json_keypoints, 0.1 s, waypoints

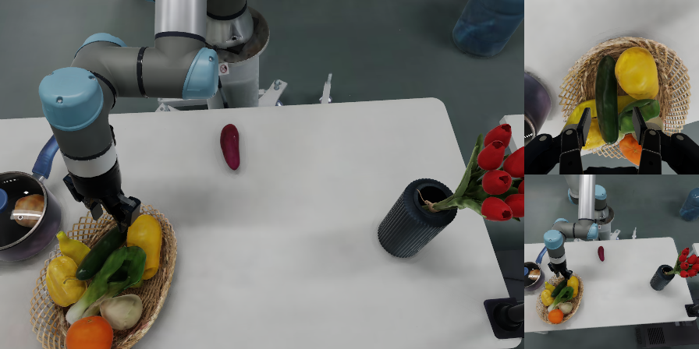R 645 88 131, 23 -1 -97, 3 100 0, 54. Camera 796 459 858, -43 -19 -88, -41 91 1
{"arm": {"points": [617.9, 89.6, 247.5, 644.2, 51.3, 130.8, 646.4, 125.4, 130.5]}}

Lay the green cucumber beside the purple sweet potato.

{"arm": {"points": [634.8, 82.7, 237.7, 662.9, 44.6, 121.5, 666.6, 118.3, 121.6]}}
